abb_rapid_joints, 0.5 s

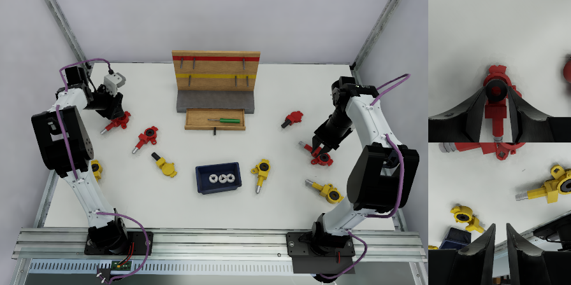R joints -6 94 77 -74 -1 42, 261 -307 125, -1 1 -100, -75 -67 0, 14. L joints 18 117 84 -31 37 49, 461 371 60, 52 -45 -72, -64 -77 1, 30. Camera -174 16 938, 50 0 -87, 1 -100 0
T_ROB_R: MoveAbsJ [-6.1,93.8,76.6,-73.6,-0.8,42.0], vmax, fine, tool0;
T_ROB_R: g_MoveTo 13.7;
T_ROB_L: MoveAbsJ [17.9,116.6,84.4,-31.0,36.6,48.7], vmax, fine, tool0;
T_ROB_L: g_MoveTo 29.7;

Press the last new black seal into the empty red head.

T_ROB_R: g_MoveTo 12.8;
T_ROB_L: MoveAbsJ [17.8,117.7,83.1,-28.7,36.8,48.8], vmax, fine, tool0;
T_ROB_L: g_MoveTo 0.0;
